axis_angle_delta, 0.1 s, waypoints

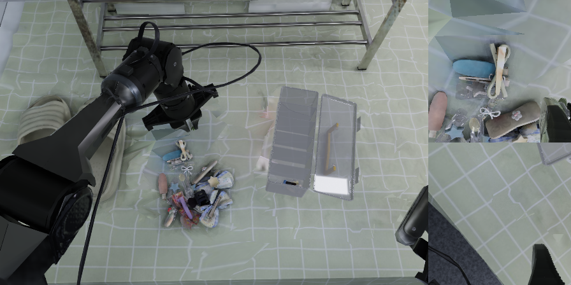R 153 -271 161, 39 12 -91, 78 -57 26, 30. L 383 95 105, 7 -18 -98, 40 -90 19, 11. Camera 9 49 761, 45 0 -89, -1 -100 0

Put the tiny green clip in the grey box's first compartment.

right position: 0.0 -0.1 -0.1; rotation: 0.96 0.14 0.25 0.1
left position: -1.6 -5.6 0.1; rotation: -0.08 -0.08 -0.99 10.5; gripper: 0.6
